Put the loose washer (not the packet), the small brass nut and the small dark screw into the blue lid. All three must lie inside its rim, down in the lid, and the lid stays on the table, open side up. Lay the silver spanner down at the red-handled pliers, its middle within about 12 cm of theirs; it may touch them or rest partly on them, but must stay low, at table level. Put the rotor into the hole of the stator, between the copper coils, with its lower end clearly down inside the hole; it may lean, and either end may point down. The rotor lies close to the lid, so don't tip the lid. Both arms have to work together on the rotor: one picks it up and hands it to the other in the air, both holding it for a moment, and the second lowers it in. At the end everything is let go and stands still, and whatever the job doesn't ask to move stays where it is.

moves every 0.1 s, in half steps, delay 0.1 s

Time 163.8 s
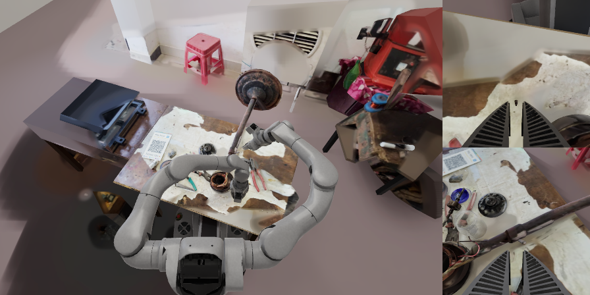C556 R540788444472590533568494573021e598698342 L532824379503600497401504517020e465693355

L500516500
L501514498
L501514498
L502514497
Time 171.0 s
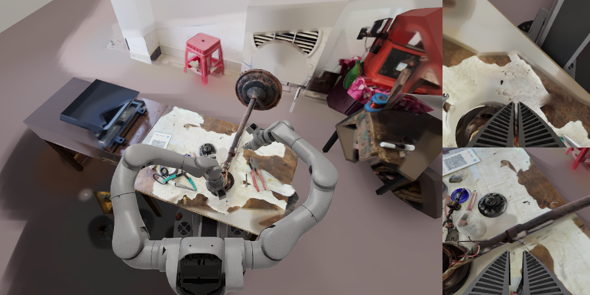C556 R540788444472590533568494573021e598698342 L503812380510599503408511462007e429676360

L538538487496532507507
L522526488497520505505
L518524491497516505507
L519524493497518505506
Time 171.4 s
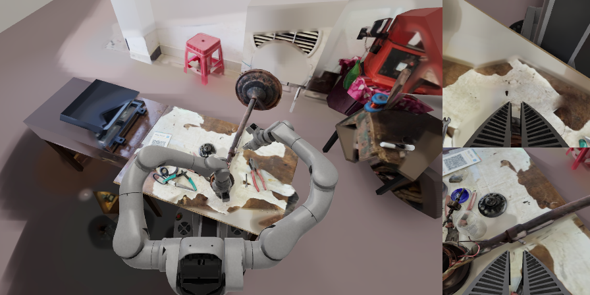C556 R540788444472590533568494573021e598698342 L510818378507600500402507479016e439681361

L519522493497518505500
L512516493498512503500
L511512495499506502500
L509512494
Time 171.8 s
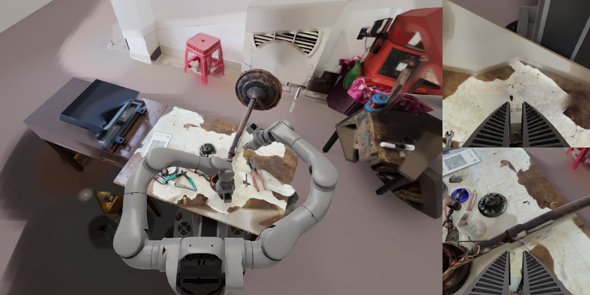C556 R540788444472590533568494573021e598698342 L513821378505600499401505488020e445685361

L508512496
L508512496499502502500e522502496
L508510498e523500494
L513506499500504500500
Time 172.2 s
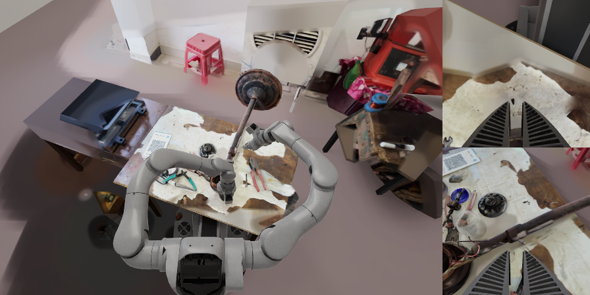C556 R540788444472590533568494573021e598698342 L515824377504600498401504489020e448686361

L508506498
L505504496
L504502498
hold
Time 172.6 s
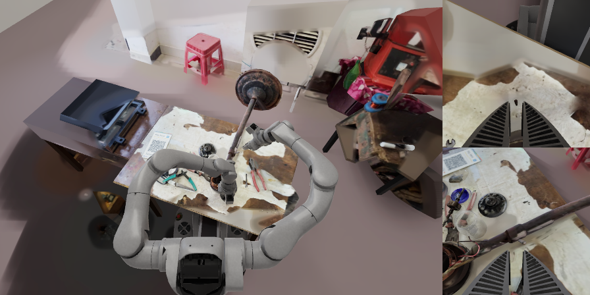C556 R540788444472590533568494573021e598698342 L516824377504600498401504490020e450686360

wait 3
L500510500
L498518499
L499516497
L501512498
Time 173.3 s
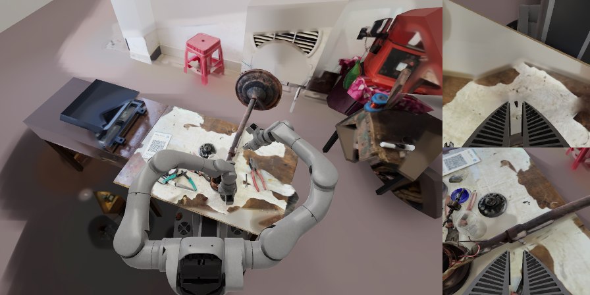C556 R540788444472590533568494573021e598698342 L516826377504600498401504491020e450688360

L499512502
L497514501
L500510500
L500510500
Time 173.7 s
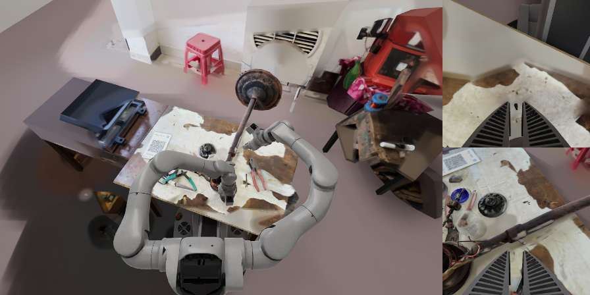C556 R540788444472590533568494573021e598698342 L516829377504600498401504491020e451689360

L500510500
L500510500
L499508502
L499504502
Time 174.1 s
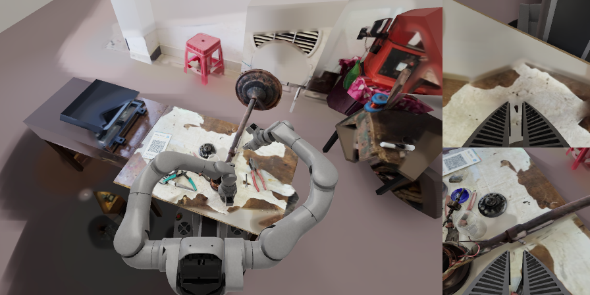C556 R540788444472590533568494573021e598698342 L516830376504600498401504491020e451690360

hold
hold
hold
L499502502
L500504500
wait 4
L500502500
L500500500
L500500500499500502495
L500502500499500502495
L500502500500500500495
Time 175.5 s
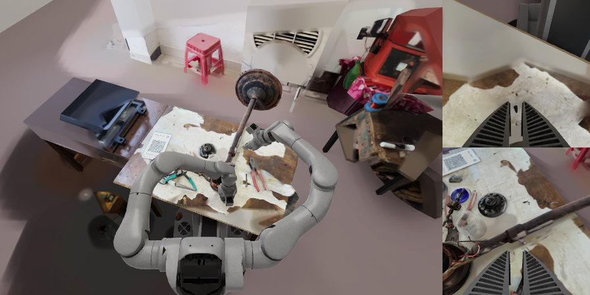C556 R540788444472590533568494573021e598698342 L516831377503600498400503491016e452691360

L500500500500500500495
L500500500500500500495
L498500499500500500495
L498500499500500500495
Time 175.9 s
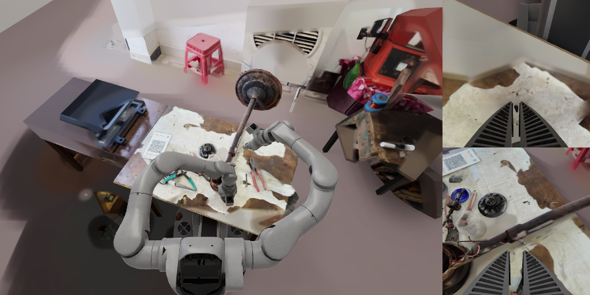C556 R540788444472590533568494573021e598698342 L516831377503600498400503491007e452691360

L498500499500500500495
hold
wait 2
L500488500500500500508
L500476500
